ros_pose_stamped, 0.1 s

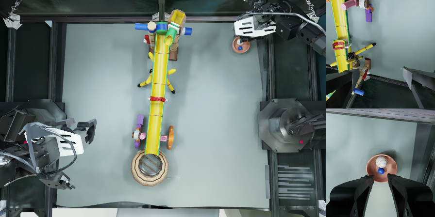R 318 -311 72, 4 1 -100, 10 -99 -1, 21. L 11 207 284, 35 -28 -89, 3 96 -29, 61. Camera 3 -2 854, 7 0 -100, 0 -100 0
right_pose: {position: {x: 0.3179, y: -0.3107, z: 0.0720}, orientation: {x: -0.998, y: -0.051, z: -0.020, w: 0.004}}
right_gripper: {position: 0.0215}
left_pose: {position: {x: 0.0108, y: 0.2067, z: 0.2844}, orientation: {x: -0.012, y: 0.973, z: -0.146, w: 0.179}}
left_gripper: {position: 0.0608}

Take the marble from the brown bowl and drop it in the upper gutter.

right_pose: {position: {x: 0.3113, y: -0.3135, z: 0.0593}, orientation: {x: -0.999, y: -0.051, z: -0.002, w: -0.003}}
right_gripper: {position: 0.0213}
left_pose: {position: {x: 0.0109, y: 0.2068, z: 0.2846}, orientation: {x: -0.013, y: 0.973, z: -0.146, w: 0.179}}
left_gripper: {position: 0.0610}
